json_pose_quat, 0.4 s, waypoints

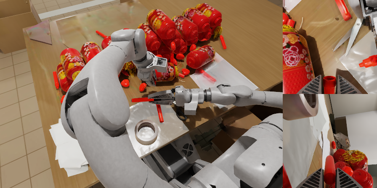R 409 -11 71, 60 78 -18, 22 6 97, 20. L 477 -76 85, 3 -36 -93, -66 69 -29, 23. Camera 55 287 749, 48 -33 -81, -56 -83 0
{"right": {"position": [0.409, -0.011, 0.071], "rotation": [0.166, 0.297, 0.708, 0.619], "gripper": 0.020}, "left": {"position": [0.477, -0.076, 0.085], "rotation": [0.049, 0.349, -0.919, 0.177], "gripper": 0.023}}

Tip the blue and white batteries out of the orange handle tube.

{"right": {"position": [0.422, -0.001, 0.072], "rotation": [0.167, 0.290, 0.708, 0.622], "gripper": 0.000}, "left": {"position": [0.477, -0.076, 0.084], "gripper": 0.000}}
